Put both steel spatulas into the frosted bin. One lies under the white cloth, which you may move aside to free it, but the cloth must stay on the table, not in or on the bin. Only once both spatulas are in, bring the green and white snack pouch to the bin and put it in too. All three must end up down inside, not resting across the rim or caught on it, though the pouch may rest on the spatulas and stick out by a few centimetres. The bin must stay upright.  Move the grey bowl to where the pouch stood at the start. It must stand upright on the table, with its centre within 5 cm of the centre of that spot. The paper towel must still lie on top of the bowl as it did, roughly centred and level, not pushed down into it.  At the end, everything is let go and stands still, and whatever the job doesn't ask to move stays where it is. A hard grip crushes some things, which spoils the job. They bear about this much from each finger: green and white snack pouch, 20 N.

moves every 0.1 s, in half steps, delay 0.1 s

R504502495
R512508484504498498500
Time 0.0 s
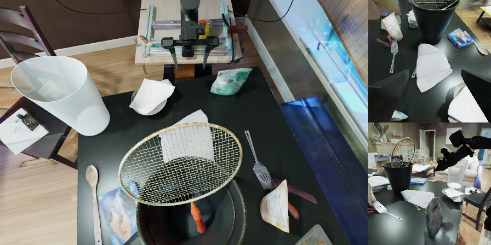C564 R505631365502563422400498497087

R524518468508498496500
R540528450511496496500
R554540438515494496500
R567552431518494496500
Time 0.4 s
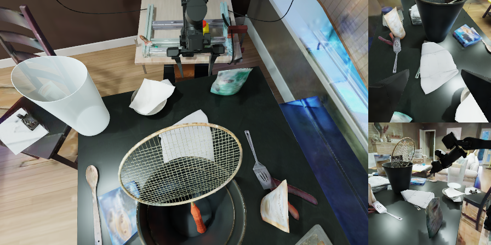C564 R511636358505568427400501494087

R583564427520494497500
R594580428521494498500
R606594432521492498500
R610604440522494501500
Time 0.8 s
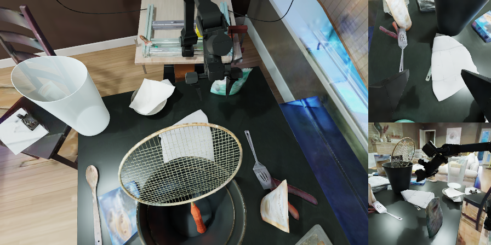C564 R528651344509578438401503490087

R616610452520494503500
R615618464520494503500
R608620479519494504500
R600614490516494505500
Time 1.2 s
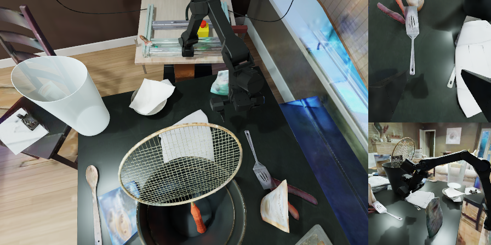C564 R551674336510586450401503485087

R586604499514496505500
R570586503509496504500
R550564503506498505500
R530534503
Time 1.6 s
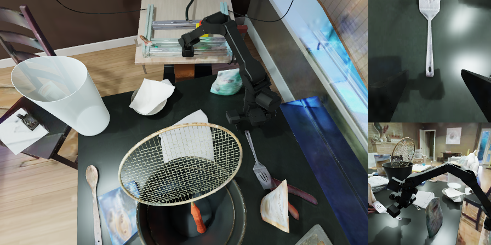C564 R567694337508591459402501482087

R512514501
hold
hold
hold
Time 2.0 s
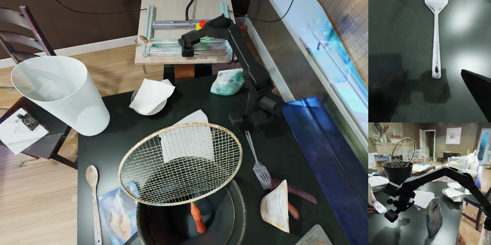C564 R570697337507591459402500482087

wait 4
R498502499501500498495
R496508499503500500495
R498506499500500500492
R500508500500500500492
R497510500500500500495
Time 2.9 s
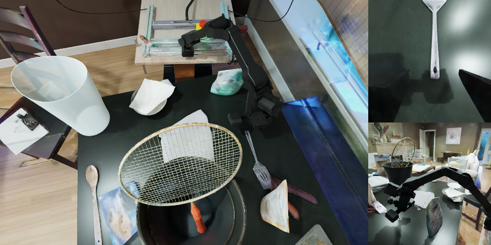C564 R569699337507591460402500483072

R498504499500500500494
R500506500500500500492
R500506500501500498492
R497506500501500498492
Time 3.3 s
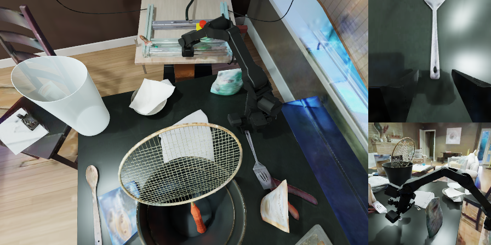C564 R569700337507591460402500483059

R498506499500500500492
R498510499502500501494
R498508499500500500492
R498506499500500500492
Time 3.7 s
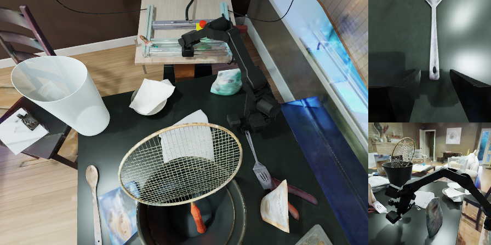C564 R568702337507592461401501483039

R500506500
R501506498500500500492
R501506498500500500496
R501506498498500499493
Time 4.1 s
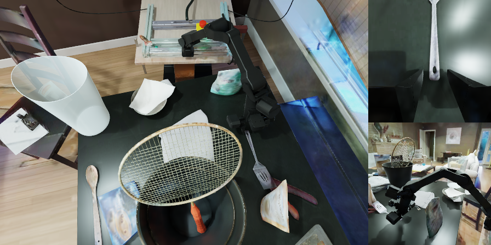C564 R568703337507592461402500483035

R500506500
R500508500
R500506500
R501504498
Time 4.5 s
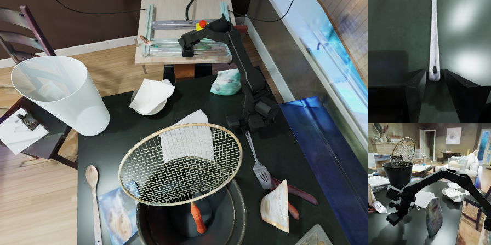C564 R568705337507592461402501483031

R501508498
R500514500
R500500500
R500500500
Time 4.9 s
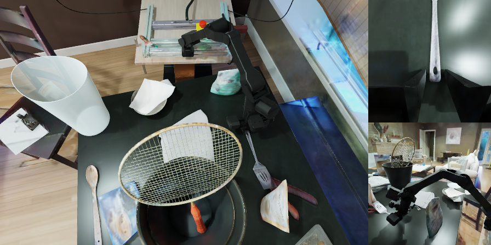C564 R568705337508591460402501483031

hold
hold
R500502500500500500495
R498502499500500500495
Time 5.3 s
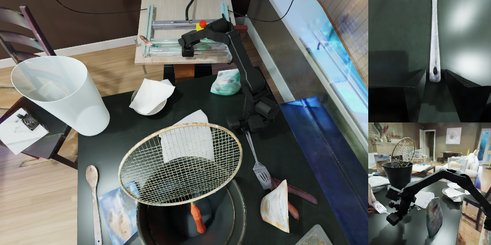C564 R568705337508591460402501483031

R500502500500500500492
R502502501500500500492
R502502501500500500492
R502502501501500498493
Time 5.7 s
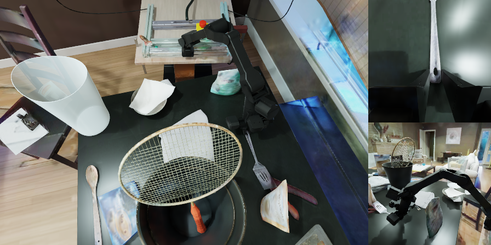C564 R568705336507591460401500483018

R502502501500500500495
R502502501500500500495
R500478520500500500506
R494458538
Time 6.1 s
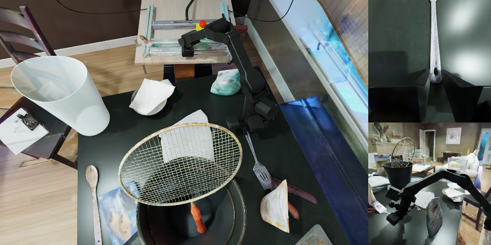C564 R568705337507591460401500483017

R491436546
R491426546
R491432538
R494440531
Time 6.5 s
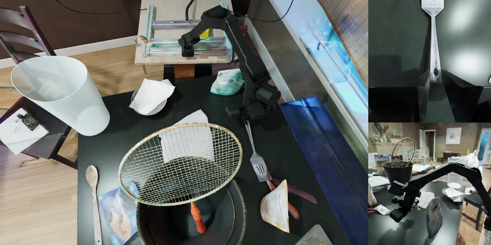C564 R567693346507592461401500483017

R498464516500500500514
R499486504500500500513
R500498497500500500508
hold
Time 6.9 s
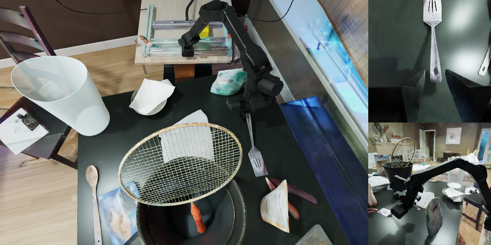C564 R566687349507592461402500483029

hold
R500496500
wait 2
R499500502
R498504503
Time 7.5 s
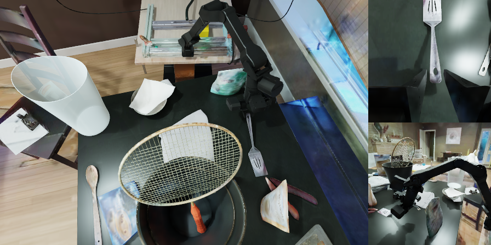C564 R566687349507592461401500483028

R499508504
R502508507
R500506507
R498508506
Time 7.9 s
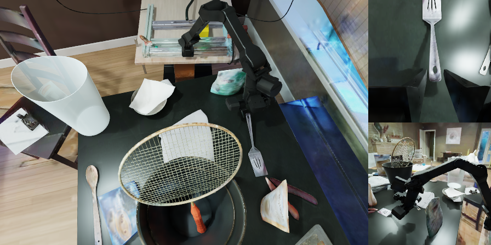C564 R566689349507592461401500483028

R501508506
R502502504
hold
hold
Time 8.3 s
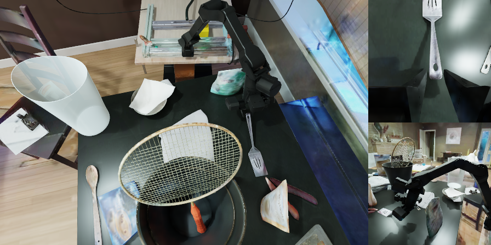C564 R566689350507592461401501483028

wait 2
R500500500500500500495
R500502500500500500495
R500502500500500500494
R500500500500500500494
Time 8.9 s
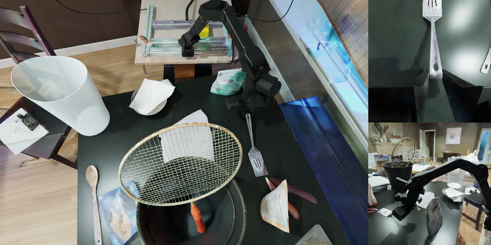C564 R566689350507592461401501483022

R500500500500500500494
R502500501500500500494
R500500500500500500495
R500500500500500500495
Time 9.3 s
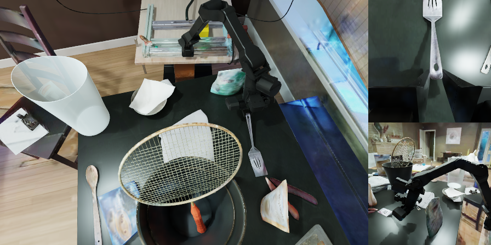C564 R566689350507592461401501483018

R500460497487500498507
R498418496472498494500
R498398493465498493500
R498398493465500493500
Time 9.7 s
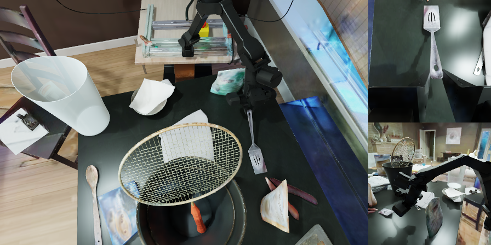C564 R566680350510586450402501482018

R494400498466500495500
R492398501465498493500
R482396507465494493500
R474396515466494492500
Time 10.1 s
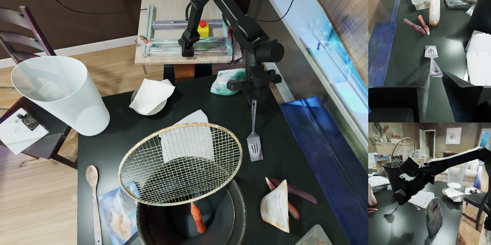C564 R565660349514571431402501480018

R462396524466490492500
R454396528467490490500
R447396533467488490500
R448398536466486492500
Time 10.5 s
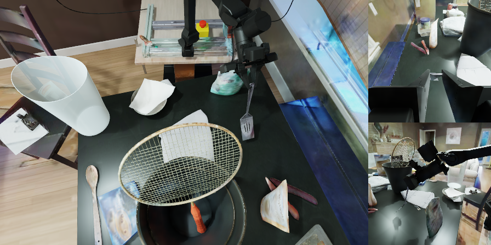C564 R557639353523553418404502474018

R449398537466486492500
R449396537466488492500
R451398538469486492500
R448396536469486492500
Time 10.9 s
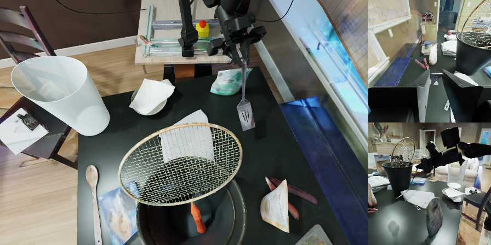C564 R546618360534531411406501465018

R469440521481492496500
R491478508492498497500
hold
hold
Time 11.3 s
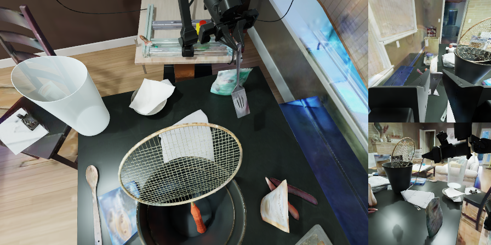C564 R541607364539520410408500460017

hold
hold
hold
hold
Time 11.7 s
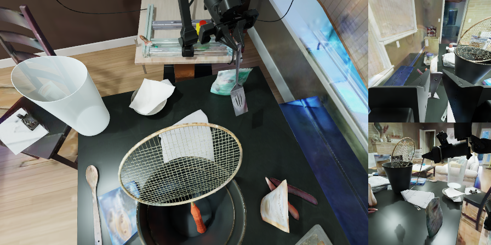C564 R541607364539520410408500460017

hold
R490492493497502500500
R466474475496512499500
R431448453491524498500
R391422438486536499500
R353406432480548500500
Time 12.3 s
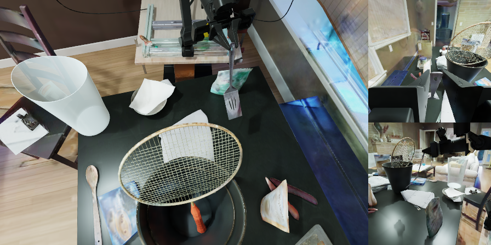C564 R532600357529515405404500471017

R323392436479556502500
R292384451476562502500
R271380475475566504500
R262384503475568506500
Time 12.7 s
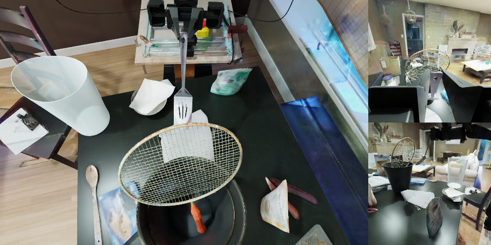C564 R494579345489500401401497511017

R265390533476568509500
R277400560478566509500
R300412579480560510500
R330426589484552511500
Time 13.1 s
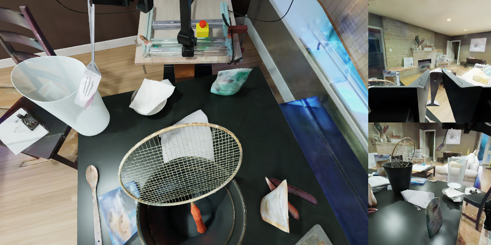C564 R447558352446483417417497555017

R365440586487544510500
R405456569491532508500
R446476542495520504500
R480490517497508500500
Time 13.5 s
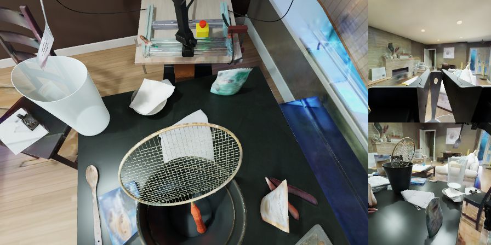C564 R422547367427473437435498576017

R496500502
hold
hold
hold
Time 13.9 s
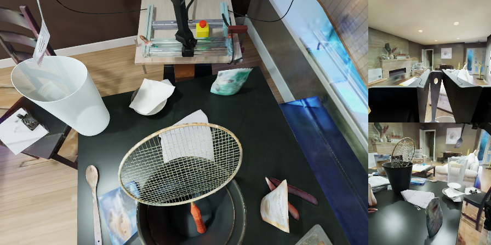C564 R420547368426473439437498577017

hold
hold
hold
hold
R499500502500500500504
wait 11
R482522484506500499500
R435580443517500490500
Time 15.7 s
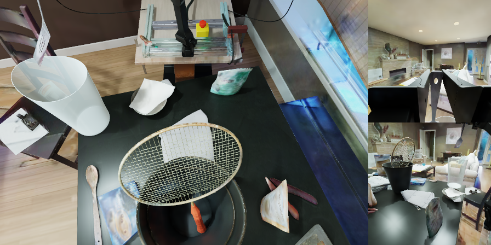C564 R420547368426473439436498577017

R383654406533498480500
R348720390543498470500
R348744406543498467500
R377722434534498471500
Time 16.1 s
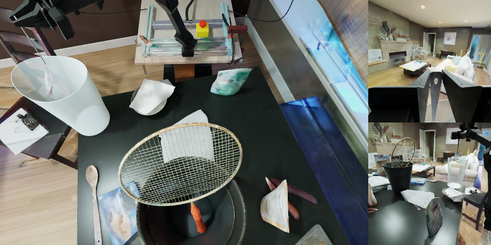C564 R397581351425499434435491575017

R425648466523498480500
R470564487509498492500
R497506498
R503494500
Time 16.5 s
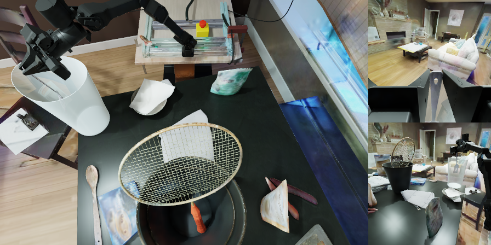C564 R384607345426517435433489573017

hold
hold
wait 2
R496536495512492494500
R493608490533476483500
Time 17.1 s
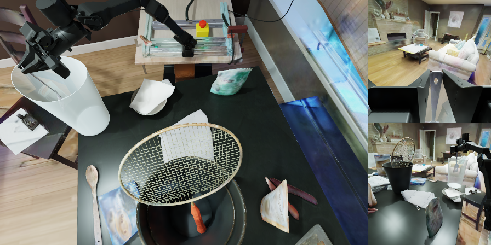C564 R384607345427517434432489572017

R494666491547464471500
R500648497539468472500
R504568501516484485500
R504510498502494497500
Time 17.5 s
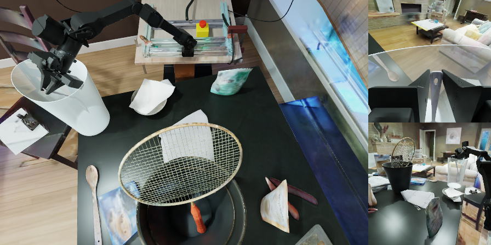C564 R384633344446545429417486554017

R500496500
hold
hold
hold
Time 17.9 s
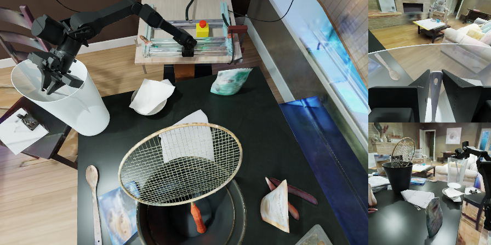C564 R384633344447545428416487553017

hold
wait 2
R501500498500502500514
R501498498499502502514
R494472498495500514510
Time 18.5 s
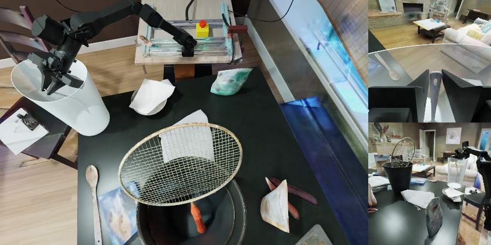C564 R384633344447545428416486553027

R488448496492496527500
R488430496491496536500
R491422498489498537500
R527430508490502517500
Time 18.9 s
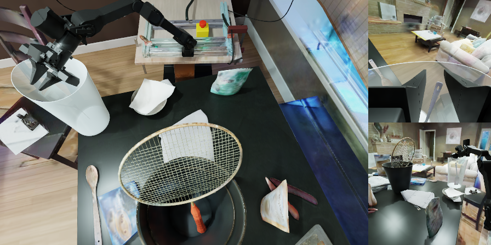C564 R382622343442531425419474552029

R562430514489504502500
R580436520488506489500
R584440521488506486500
R587446521489506484500
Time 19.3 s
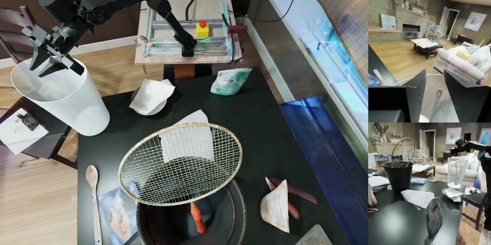C564 R394608345439524424421477556029

R584448521489506484500
R584444521489506484500
R584446521489504484500
R552468511493502490500
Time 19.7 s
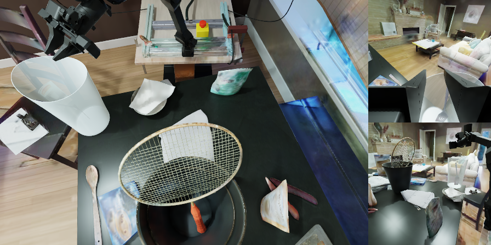C564 R411597350439525425421489561029

R516488505
R497504500
hold
hold
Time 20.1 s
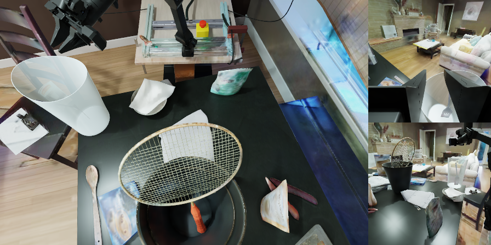C564 R415593351439525425422494562029

R507512490501500498500
R528538463504494491500
R561578429509486482500
R598618401516480472500
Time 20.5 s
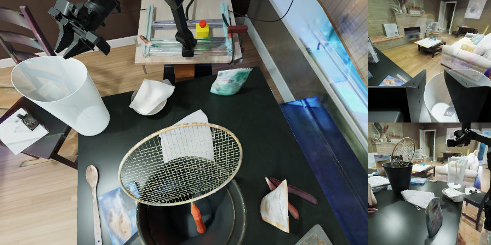C564 R419598346442529424420495559029

R636656387521478466500
R676680390528474463500
R708694407534472465500
R735704434540472467500
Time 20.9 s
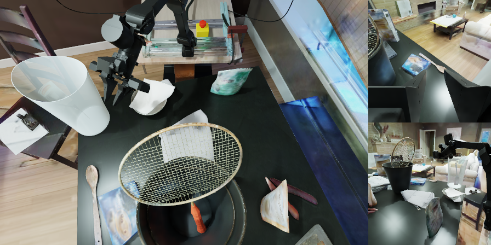C564 R450629326464552423411506545029

R744706472543474473500
R740696511544476481500
R726682546544478488500
R699662572541480496500
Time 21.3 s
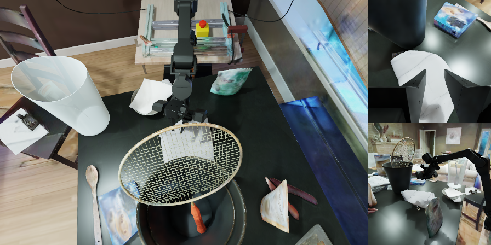C564 R498669323487578438405509531029

R665638584536482499500
R626610582529486502500
R588580569522490504500
R547546543512496504500
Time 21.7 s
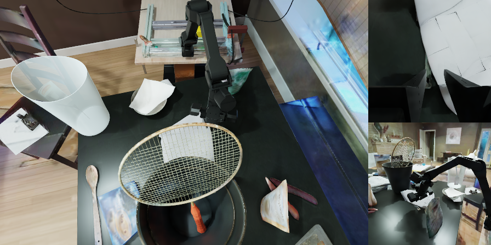C564 R529694339493590457402503521029

R517516518
R502502504
hold
hold
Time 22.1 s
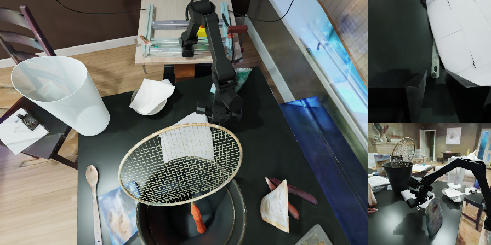C564 R532698343493591460402501520029

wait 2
R500504500
R498508499
R500510500
R500510500
R500508500
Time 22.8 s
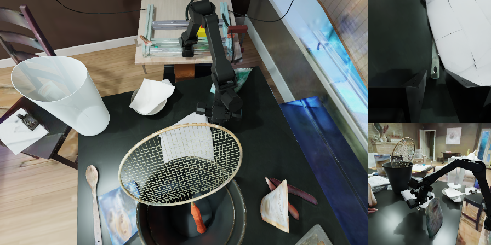C564 R532699343493591460402501520029

R499508502
R499510502
R502510501
R500512500
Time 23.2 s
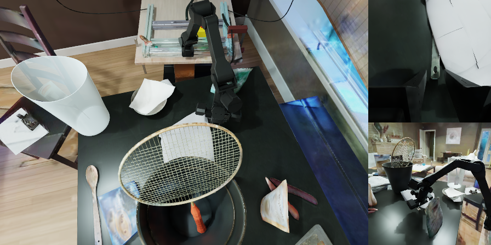C564 R532701343493591460402501520029

R502508501
R500508500
R499510502
R499510502
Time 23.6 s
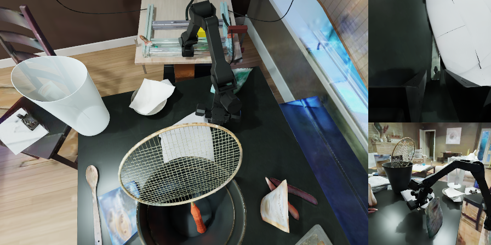C564 R532702343493591460402501520029

R499512502
R500512500
R502510501
R502510501
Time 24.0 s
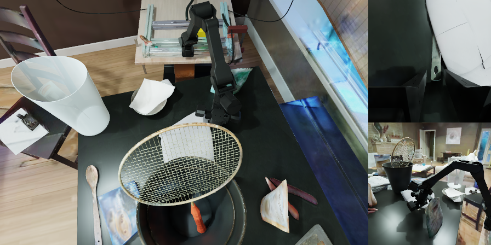C564 R532704343493591460402501520029

R500510500
R500510500
R500508500
R500500500
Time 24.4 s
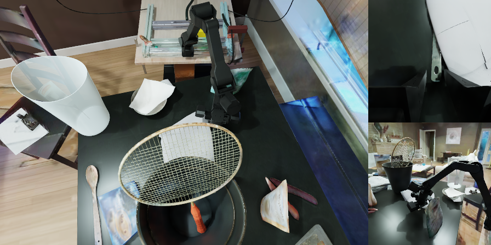C564 R532705343492591460402501520029

R500500500
hold
hold
R500502500500500500495
